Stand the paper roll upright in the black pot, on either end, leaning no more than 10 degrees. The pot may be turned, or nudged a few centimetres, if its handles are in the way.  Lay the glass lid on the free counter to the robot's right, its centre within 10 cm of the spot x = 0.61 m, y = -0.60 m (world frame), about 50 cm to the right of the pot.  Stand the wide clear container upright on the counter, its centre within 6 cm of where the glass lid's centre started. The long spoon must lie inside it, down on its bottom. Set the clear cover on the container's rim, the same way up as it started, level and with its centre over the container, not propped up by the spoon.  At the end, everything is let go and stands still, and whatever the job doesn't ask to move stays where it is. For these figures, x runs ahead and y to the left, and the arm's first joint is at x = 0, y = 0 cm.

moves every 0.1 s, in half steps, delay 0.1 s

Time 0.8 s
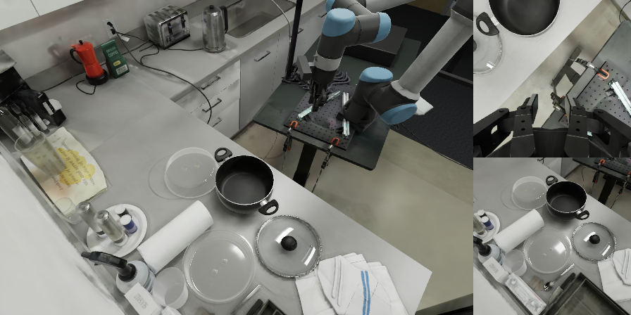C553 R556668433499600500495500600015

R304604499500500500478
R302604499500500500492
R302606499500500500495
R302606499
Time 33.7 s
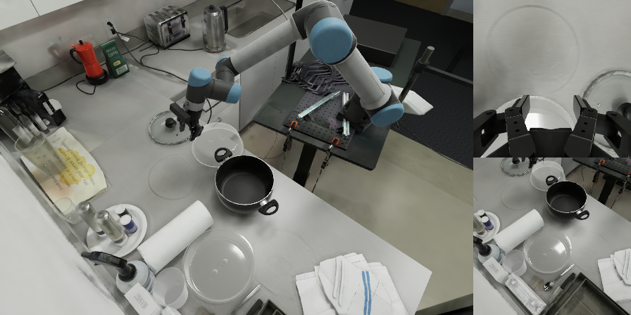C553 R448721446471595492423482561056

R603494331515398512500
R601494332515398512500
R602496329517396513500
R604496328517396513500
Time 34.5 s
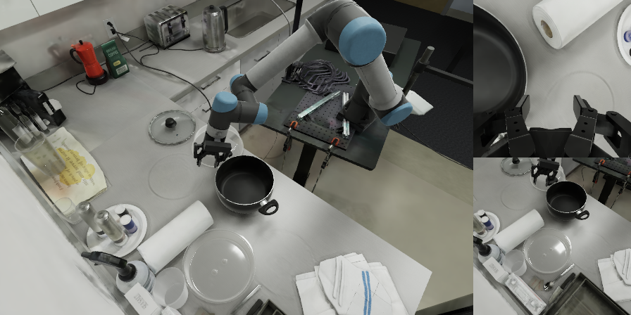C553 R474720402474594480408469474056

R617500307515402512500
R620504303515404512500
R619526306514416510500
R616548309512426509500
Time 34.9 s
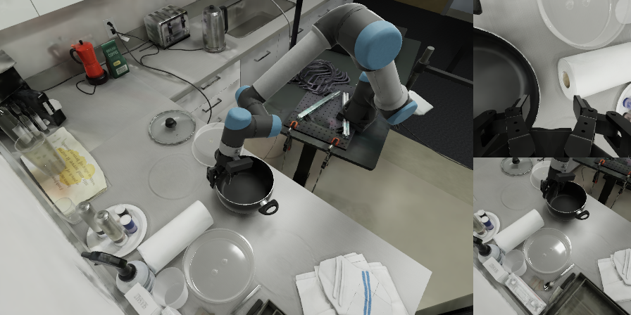C553 R486720382478595476425468443056

R605578326509444507500
R594600343506458504500
R575598377503472503500
R555592406503484501500
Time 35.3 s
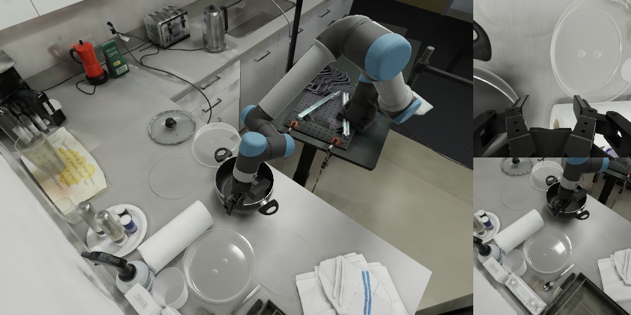C553 R498729362481595475441469426056

R535566438503490501500
R521542463
R510524480
R504514488
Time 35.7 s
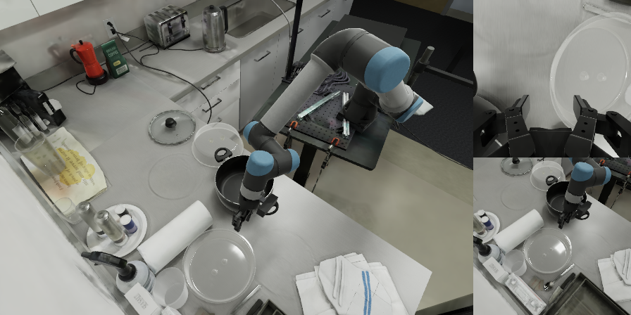C553 R503736355482595475444469423056

R502508493
R501504496
R499502496
hold
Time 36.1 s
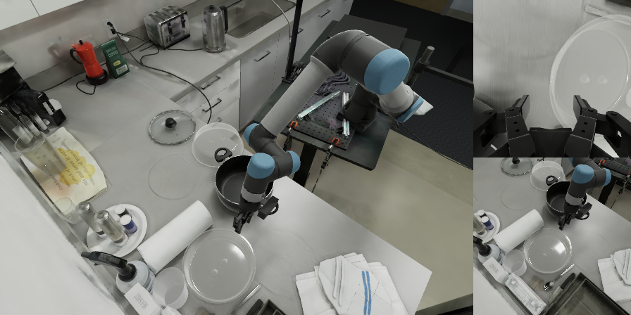C553 R503737354482595475444469423056

hold
hold
hold
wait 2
R499518496500500500484
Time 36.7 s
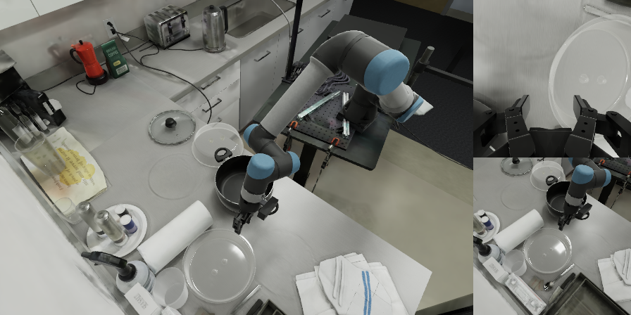C553 R503737354482595475444469423056

R495534493500500500484
R488566485500502500484
R483594476
R482596475500500500495
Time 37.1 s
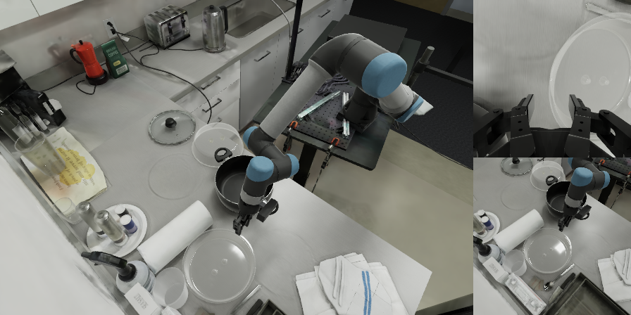C553 R502744352482595475444469423040

R482592475
R487566481
R491544488
R495524493
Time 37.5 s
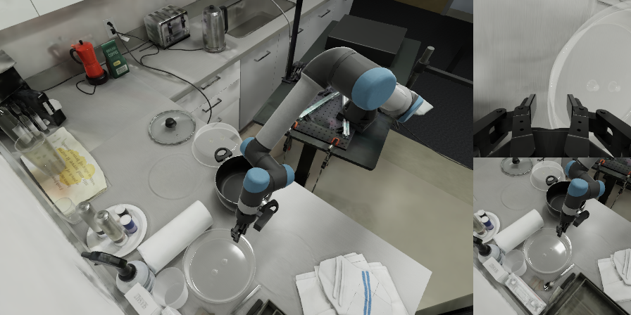C553 R500753350482595475444469423040

R499512496
R499506498
hold
hold
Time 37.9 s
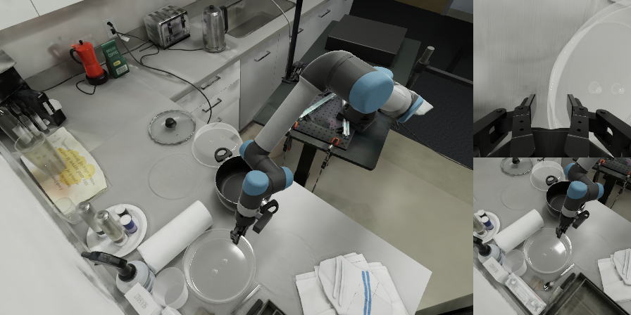C553 R500754350482595475444469423040

hold
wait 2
R500498500500500500460
R500498500500500500460
R500498500500500500460
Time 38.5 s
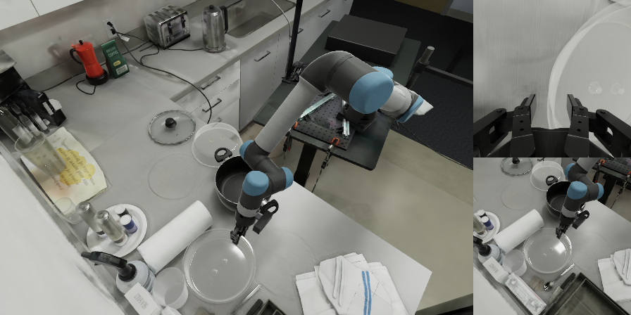C553 R500754350482595475444469423034

hold
R500498500500500500472
R500498500500500500488
R501498502500500500490
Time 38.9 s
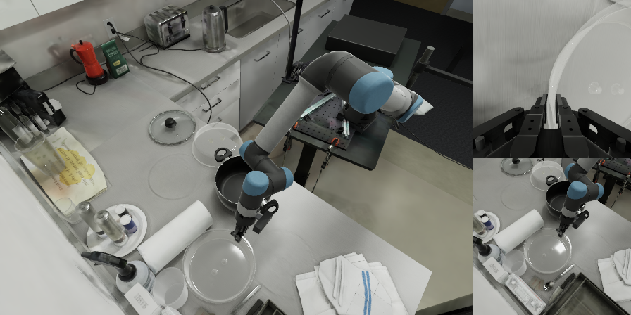C553 R500754350482595475444469423010

R501498502500500500490
R501500502500500500490
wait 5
R500500500
hold
hold
hold
hold
R500482500
R500462500
R510420498500504500490
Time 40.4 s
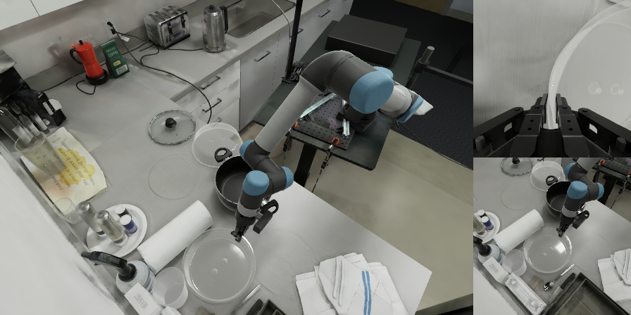C553 R500753350482595475444469423010

R518386498500508500491
R546356492500522500491
R573336484498532501491
R612356470498552501491
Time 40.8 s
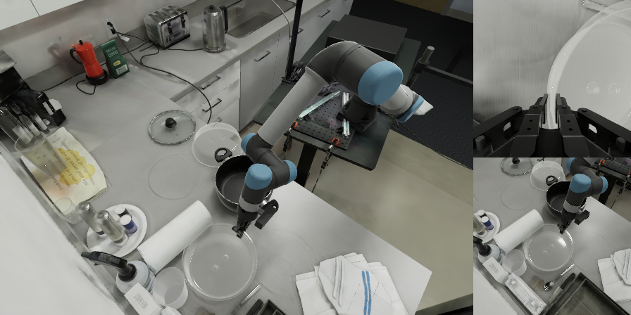C553 R503740350481595476440470426009

R647380460499568503491
R673416450499582503491
R688442445499590503491
R691466439499596503491
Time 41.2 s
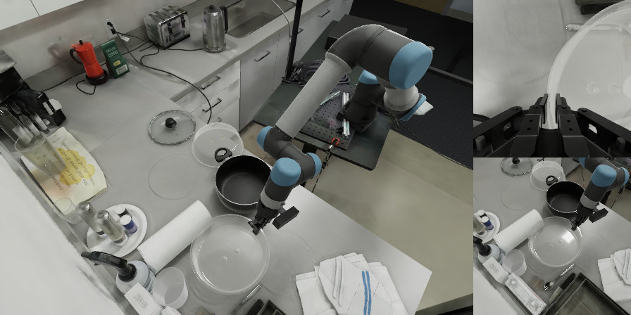C553 R521726345475595483421470447009

R690480438498598501491
R681492435498598501491
R674502433499600503491
R664510430499600503491
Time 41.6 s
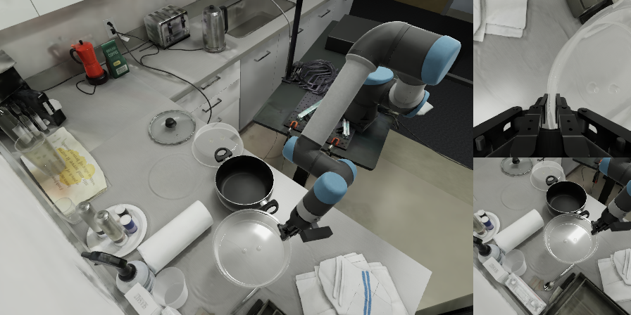C553 R546725336470595496405470488009

R656516426499600503491
R646548426501596502491
R636578429501592502491
R605614443501570502491
